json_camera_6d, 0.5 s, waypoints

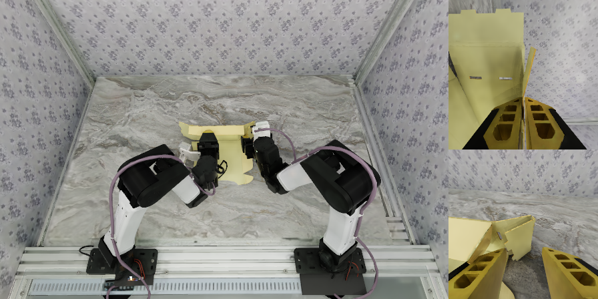R 105 -49 940, -17 -61 77, 98 -17 8, 47. L -53 -56 904, -3 -87 50, -1 -50 -87, 1. Camera 855, -1 -50 -86
{"right": {"position": [0.105, -0.049, 0.940], "rotation": [-0.079, -0.775, -0.628, 0.983, -0.166, 0.081], "gripper": 0.047}, "left": {"position": [-0.053, -0.056, 0.904], "rotation": [-0.999, 0.034, -0.010, -0.008, -0.500, -0.866], "gripper": 0.001}}

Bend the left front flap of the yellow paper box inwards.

{"right": {"position": [0.103, -0.054, 0.951], "rotation": [-0.088, -0.788, -0.610, 0.981, -0.175, 0.083], "gripper": 0.048}, "left": {"position": [-0.051, -0.055, 0.903], "rotation": [-1.000, 0.023, -0.003, -0.009, -0.501, -0.865], "gripper": 0.000}}
